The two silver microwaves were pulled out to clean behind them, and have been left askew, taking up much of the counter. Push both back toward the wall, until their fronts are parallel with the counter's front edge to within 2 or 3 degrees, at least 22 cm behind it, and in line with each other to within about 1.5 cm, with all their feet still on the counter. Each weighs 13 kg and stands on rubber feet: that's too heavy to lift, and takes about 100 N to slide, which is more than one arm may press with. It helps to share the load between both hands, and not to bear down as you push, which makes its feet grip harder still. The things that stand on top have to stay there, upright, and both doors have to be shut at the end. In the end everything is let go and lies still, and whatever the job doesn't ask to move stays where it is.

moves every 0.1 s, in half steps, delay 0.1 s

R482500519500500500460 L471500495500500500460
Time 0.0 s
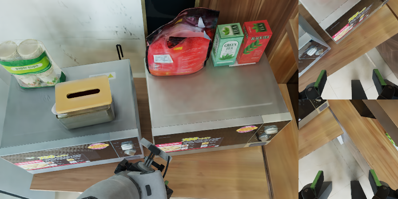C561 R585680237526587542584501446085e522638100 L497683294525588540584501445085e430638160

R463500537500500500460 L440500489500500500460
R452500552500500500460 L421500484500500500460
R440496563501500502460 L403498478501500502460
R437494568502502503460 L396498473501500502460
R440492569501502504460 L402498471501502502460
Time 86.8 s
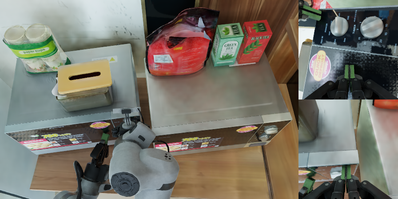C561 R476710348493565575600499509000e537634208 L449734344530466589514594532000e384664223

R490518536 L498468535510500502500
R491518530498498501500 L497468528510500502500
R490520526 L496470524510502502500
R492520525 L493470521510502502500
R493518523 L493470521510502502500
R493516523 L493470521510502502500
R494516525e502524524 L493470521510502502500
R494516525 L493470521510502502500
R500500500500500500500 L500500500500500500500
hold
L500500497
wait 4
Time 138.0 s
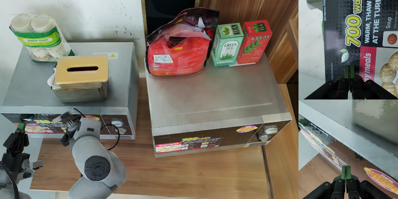C561 R419720348452563561579500562000e517662220 L366722353524462589505592538000e384662216

R501502504
R498500504
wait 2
R497502502
R498504501
R498504501
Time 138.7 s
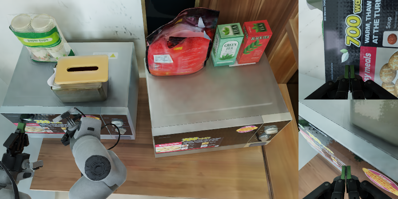C561 R420719348452563561579500562000e517662220 L366722353524462589505592538000e384662216

R498504501
R496504501
R497502500
hold
hold
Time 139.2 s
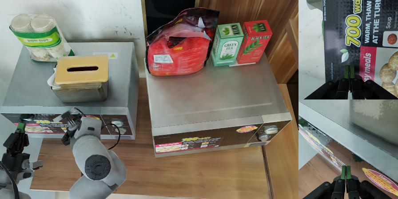C561 R420720348453563561579500561000e517663220 L366722353524462589505592538000e384662216

hold
hold
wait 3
R500500510 L477508493503498495500
R499500521 L453514486506496488500
R499500521 L457512491506496488500
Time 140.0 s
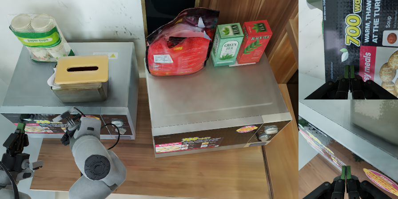C561 R419720348452563561579500561000e517663220 L365723353524461589506592538000e384663216

R499500518 L468508502505498491500
R499500511 L486502511505498493500
R498500507 L497496515
R498500504 L500494516
L499492511
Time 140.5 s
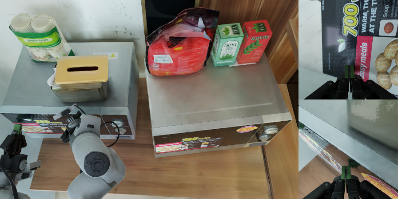C561 R419720351453563561579501561000e516666221 L361725353521459589509591540000e383667217

R498500507 L497492512
R499500511 L494492512
R518498526503502500500 L505492532502500499500
R541494542506506501500 L517490553499502498500
R558492556510508500500 L528488573497502500500
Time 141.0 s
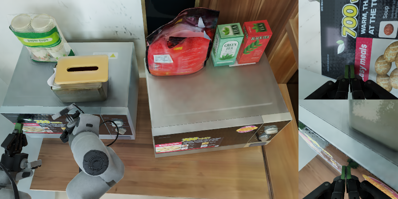C561 R418720351452564561579500562000e516667221 L362725354521459589509591540000e383667217

R573490572513512500500 L538486592496504501500
R581488581514512499500 L544486603496504501500
R587488589516514500500 L551484615494506502500
R585488593516514497500 L550484624494506502500
R582488599516514497500 L551484631494506502500
R582488599516514497500 L552482632494506502500e507510579
R586488598517514499500e509554521 L551482628494506502500
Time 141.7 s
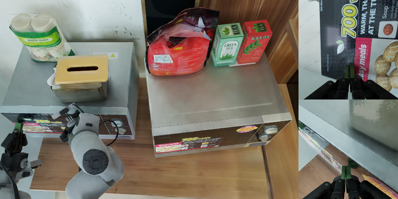C561 R418720351453564560579500562000e516668221 L361725354521459589509591540000e383667218

R585488596517514499500 L556478634494506502500e507510576
R587488596518514501500 L555476630494506502500
R582488590517514499500 L556480614496508501500e507508563
R566488573514512499500e507534515 L543484589496506501500
R549488558513508500500e503526510 L531486567497504500500
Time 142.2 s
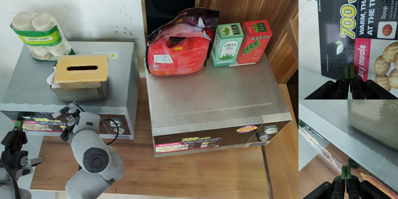C561 R418720352453564560579501562000e516669222 L361725356521459589508591540000e383668220

R544488555513508500500 L528486564
R531490542510506500500 L522486549e500506523
R523490532508506501500 L514488537499502498500
R517492525508504501500 L510488528
R512492518506504501500 L505488519500502497500
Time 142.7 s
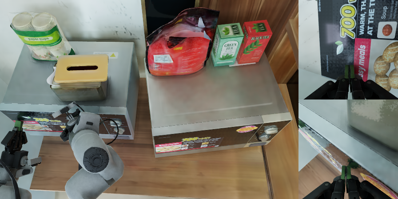C561 R418720352452564560579501562000e516670222 L361725356521459589508591540000e383668220

R514492517506504501500 L507488518
R509494511506502501500 L504488512
R508494507506502501500 L502490506
R504494502 L502490499503500498500
R500494497 L499490493
R497494493504500502500 L498490488
R497494490 L496490485
R497496490 L496490485
R498496491 L499490486
R498498491 L500490487
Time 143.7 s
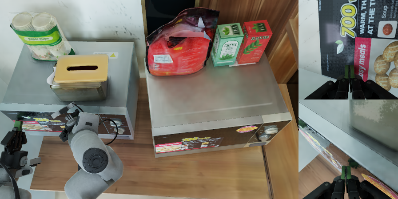C561 R417720352452564560578500562000e515670222 L360725356521459589508591540000e383668219

R499498493 L503490488
R500500500500500500500 L500500500500500500500
hold
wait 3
Le500498500
Le501498502
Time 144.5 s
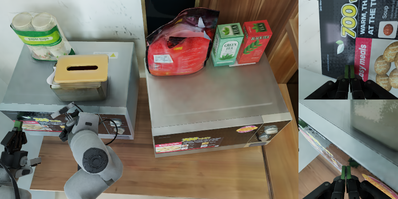C561 R417720352452564560578501562000e515670222 L360725356521459589508591540000e382668219

hold
hold
hold
R515494490496504501500 L513498484503492513500
R531488481491508502500 L529496469506482526500
R550480470487512503500 L552492456510476538500
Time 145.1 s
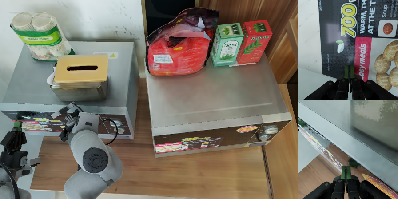C561 R417720352452564560578501562000e516669221 L360725356520459589505591541000e382668218

R568472461486514501500 L573488447513472541500
R583464454487516503500 L590482449513470541500
R591462447488516502500 L599476451514468540500
R580470449491512502500 L584474461511474530500
R580474446494512499500 L585474465511474527500
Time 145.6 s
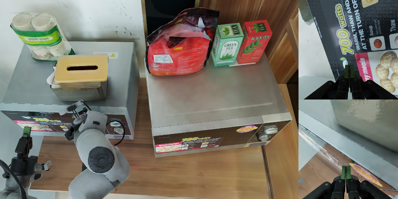C561 R426715350455566560582505557000e520658219 L372726349517456588477585547000e383667213

R579474445497510500500 L587474468511472527500
R577474446498510501500 L586474470510472525500
R579472445500510500500 L592474470512472524500
R583470444500510500500 L593474469510470522500
R583468444503508500500 L593474469510468522500
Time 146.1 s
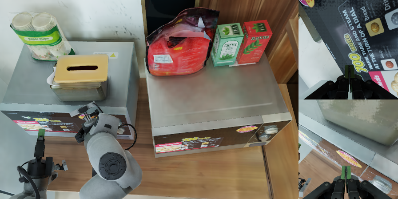C561 R438710346459567562585503553000e526646214 L388724346513451586458576549000e383665210

R585468443504508499500 L594476471510466522500
R586468441506506501500 L594476471509464521500
R585470440506506501500 L590478472508464519500
R585470440507504499500 L590480472505460519500
R587472438509502498500 L588482473505458519500
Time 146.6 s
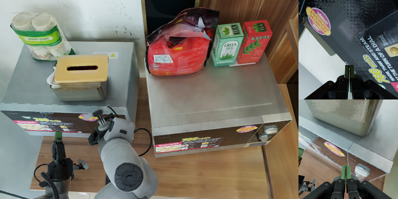C561 R452705342462564566587501550000e531636207 L407721342506447585440566545000e383666209

R579474439507500497500 L581484473504460517500
R578476438509498495500 L582488475501458517500
R577476436511496494500 L584492474498458520500
R565480438509496495500 L573496480495462517500
R564482436509494495500 L577500477492460519500
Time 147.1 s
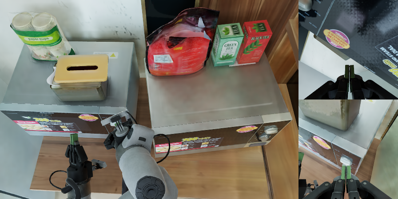C561 R467700338464561571588497547000e537628201 L423718338495445583424557533000e381671210

R566484435512492496500 L578506473488458523500
R552486440509492495500 L562510476488464517500
R557490439509492495500 L567514475483464521500
R558490438509492495500 L570516472482460525500
R562490437509492495500 L576518467477458532500
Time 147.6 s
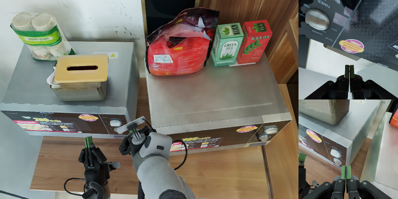C561 R479698334465558573588494547000e544623196 L437718335486447584413547515000e380678214

R567492436509492495500 L582520465473458534500
R565496438509492495500 L579524465470460537500
R562498440507492497500 L575526466470462539500
R556502442504492499500 L571526467470466542500
R553504445503494500500 L569528468468468543500e506544552
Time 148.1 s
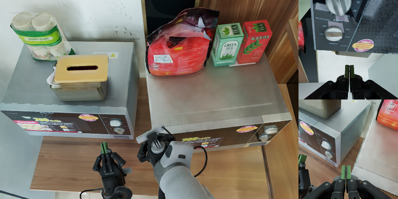C561 R493697329464556575586489549000e553620192 L452720330479454586404527491000e379685222

R551506449 L567528469469470545500e507540553
R547508450 L565528469469472545500
R544512452 L564526472471474547500
R542514456498498504500 L566526473470476549500
R543516461497500505500 L565526476472478551500
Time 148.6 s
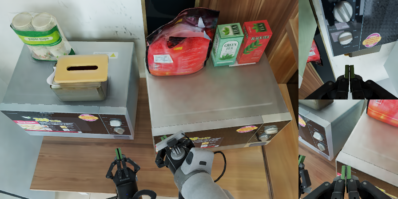C561 R506700326464555575586488550000e561620190 L464723325478460589403498475000e381693231

R541518465498500507500 L564524477473480552500
R540522470496500508500 L565524479474482554500
R538526474496500508500 L565522482477484554500
R539530479495502509500 L564522484478484556500e538502590
R540532483495504509500 L565522489481486556500e544498593
